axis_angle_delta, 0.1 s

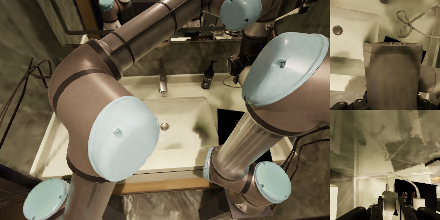R 462 -491 533, 0 -26 -96, -100 8 -2, 26. L 329 -323 346, -11 -13 -98, 12 -99 12, 66. Camera -115 9 777, 60 -5 -80, -7 -100 1

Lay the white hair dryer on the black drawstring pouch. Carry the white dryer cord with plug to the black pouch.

right position: 0.2 -0.6 -0.1; gripper: 0.0
left position: 0.0 -0.7 -0.2; rotation: -0.06 0.00 1.00 0.8; gripper: 2.6
